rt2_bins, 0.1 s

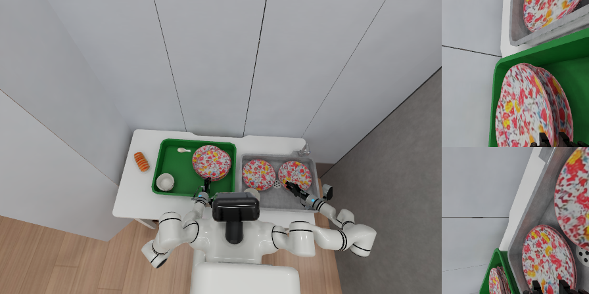R 316 -309 157, 64 62 -44, -32 -31 -90, 26. L 331 139 115, 83 -13 -53, -55 -6 -84, 17. Camera -120 48 1435, 46 3 -89, 6 -100 0

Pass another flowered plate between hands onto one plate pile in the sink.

0 126 138 133 129 128 132 136 132 127 125 128 128 128 178
